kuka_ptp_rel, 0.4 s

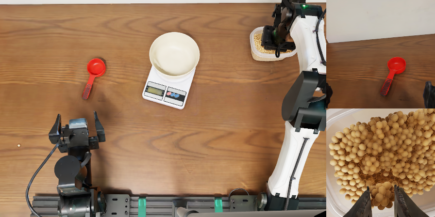R joints -7 138 125 -63 0 4, 523 -313 85, 22 -4 -97, -18 -98 0, 20. L joints 6 1 1 -8 -4 9, 238 289 178, 98 18 -13, 15 -97 -17, 90. Camera 22 43 905, 32 1 -95, 1 -100 -1

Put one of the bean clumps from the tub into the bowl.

R: PTP_REL {A1 0.10, A2 -3.00, A3 -4.71, A4 1.52, A5 0.16, A6 0.05}
R: GRIP(19.0)
